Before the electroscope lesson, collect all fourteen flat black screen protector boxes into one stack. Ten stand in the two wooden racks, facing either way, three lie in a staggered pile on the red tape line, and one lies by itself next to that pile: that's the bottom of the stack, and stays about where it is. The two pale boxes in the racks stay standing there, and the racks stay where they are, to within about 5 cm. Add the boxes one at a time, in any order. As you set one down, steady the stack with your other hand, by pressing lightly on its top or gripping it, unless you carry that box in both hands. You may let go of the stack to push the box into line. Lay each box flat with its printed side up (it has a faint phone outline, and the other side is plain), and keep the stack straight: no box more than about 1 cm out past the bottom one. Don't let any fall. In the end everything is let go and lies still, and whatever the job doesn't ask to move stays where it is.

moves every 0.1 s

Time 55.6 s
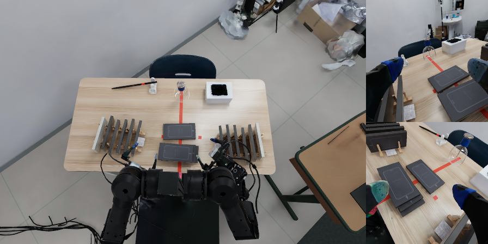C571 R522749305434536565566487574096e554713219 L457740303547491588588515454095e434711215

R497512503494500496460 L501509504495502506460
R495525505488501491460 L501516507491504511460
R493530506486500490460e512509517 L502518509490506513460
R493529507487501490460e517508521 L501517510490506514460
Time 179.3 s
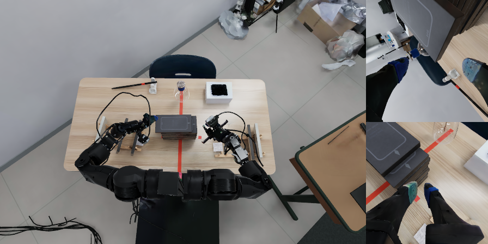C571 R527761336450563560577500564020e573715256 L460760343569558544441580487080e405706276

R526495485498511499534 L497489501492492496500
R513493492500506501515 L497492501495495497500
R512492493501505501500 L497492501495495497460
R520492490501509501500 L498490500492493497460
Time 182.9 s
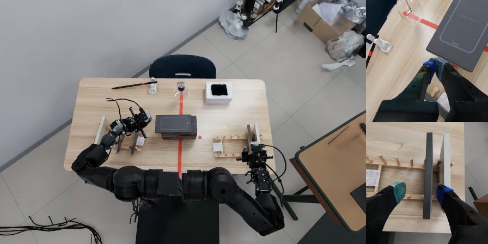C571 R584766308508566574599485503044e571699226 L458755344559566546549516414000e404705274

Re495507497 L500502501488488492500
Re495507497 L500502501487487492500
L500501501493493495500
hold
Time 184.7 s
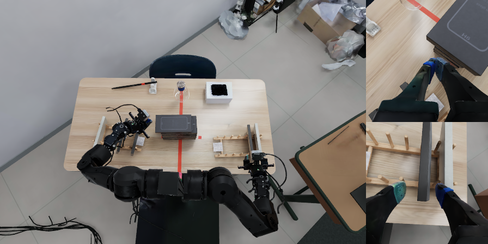C571 R588776300508566574599484503044e567704224 L458765344558567546561501421000e406709275

R506516499501502500460 L522501495
R507506499500501500460 L521502493
R507502499500501500470 L517502493
R507501499500500500487 L515502494
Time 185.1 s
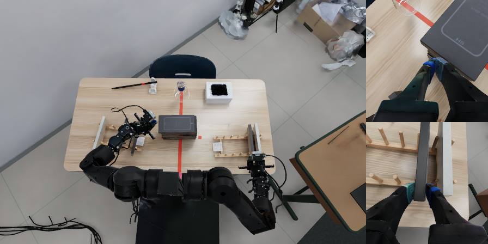C571 R590779300509565575599485502014e566706225 L464765343558567546561502421000e407711276

R504486499500500500487 L510501496
R499472499499500499487 L507502496
R495461502 L504502497
R496472504 L503502497
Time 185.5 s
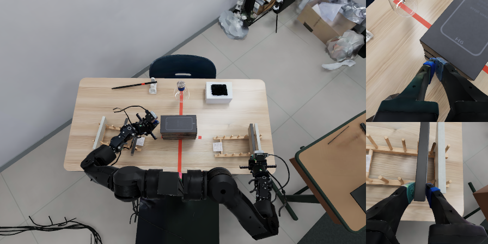C571 R589770299509566574599485501014e566701221 L466765342559567546561501421000e408712276

R495467503 L501490498500500499500
R492457502501498499490 L500479499501500498500
R487455506505495496490e482494482 L507483497504500494500
R484467505505493495490e478506483 L514494495507500492500
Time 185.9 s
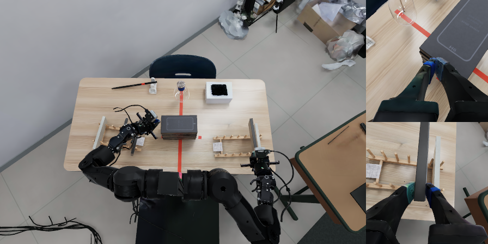C571 R585755300508565576598481506014e563696217 L469760342563561549561501421000e407711275

R480481509508491493490 L513506493504500494500
R477487516512488491490 L508512493501500497500
R474495514512487492490e487518498 L504510496
R474499512511487491490e486520499 L501507497
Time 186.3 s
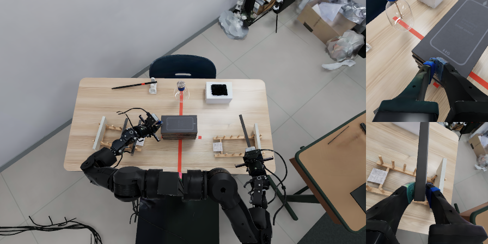C571 R577751304502553585592466519014e558701214 L472762340566556551561501421000e408713274

R474498514511487491490 L501504498
R474499514511486491490 L500504499
R475499514512486491490 L500504498
R475500513511486491490 L500504498
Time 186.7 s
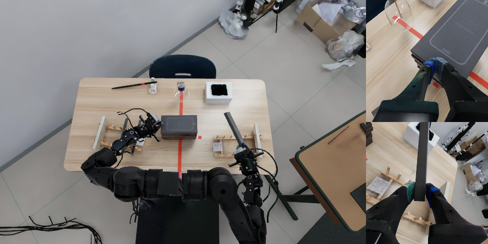C571 R566751310491540591582451530014e556706216 L472762340566556551561501421000e408713274

R475499513511486491490e501512508 L500504498
R474498514511485490490e503512510 L501504499
R474497515512485490490 L501505498
R474498514511485490490 L500505498
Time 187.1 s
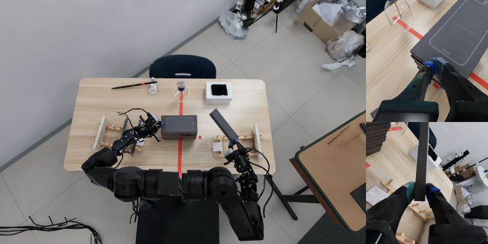C571 R556750315477529593567435536014e557710219 L472763341566555551561501421000e408714274

R474498514511485490490 L499505498
R474498514512485490490 L499504497
R474498513512484490490 L499504497
R474498513511484490490 L499504497
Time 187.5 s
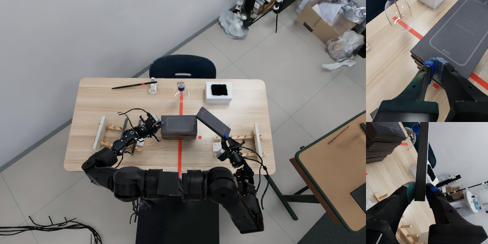C571 R546750320462519590549421537014e559715225 L472763341566555551561501421000e408714274

R474498513511485489490 L500504497
R474498513512485489490 L500504497
R474498513512484490490 L500503497
R475498513511484490490 L500503498
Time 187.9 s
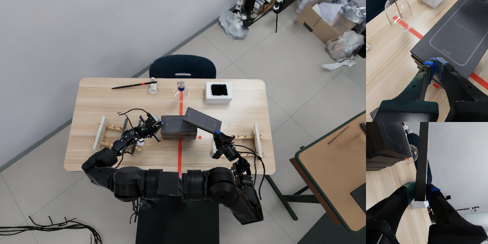C571 R535750325446513583529410533014e561719233 L472763341566555552561501421000e408714274

R475498513511485489490 L500503498
R475498512512485489490 L499502498
R475498511512485490490 L499502499
R479499511510487490490 L499502499
